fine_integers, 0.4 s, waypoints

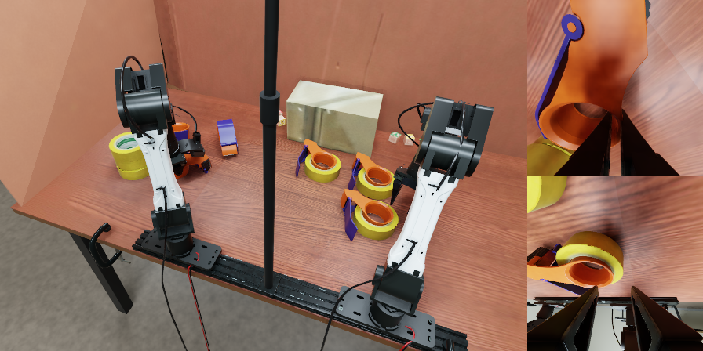R 291 -254 90, -40 18 -90, -26 -96 -8, 41. L 256 417 37, 15 2 -99, -70 -71 -12, 9. Camera -396 -123 733, 70 26 -67, 35 -94 0
29111,-25380,8972,-29163,3572,6515,4130,25597,41735,3656,-28271,11706,-2081,897

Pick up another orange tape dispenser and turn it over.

30520,-17663,13101,-27771,6872,1624,7044,26960,41014,7858,-28464,11505,-2738,0
